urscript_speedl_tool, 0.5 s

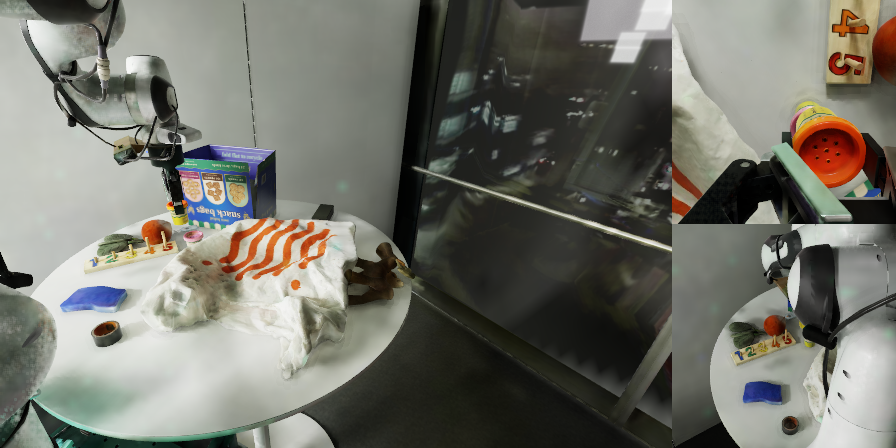R -403 354 792, 2 100 -1, -51 2 86, 51. Camera 497, 1 44 90, 100 -2 0

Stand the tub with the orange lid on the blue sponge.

speedl(in_tool([0.098, -0.056, 0.029, 0.00, 0.00, 0.00]), a=5)
rq_move(224)
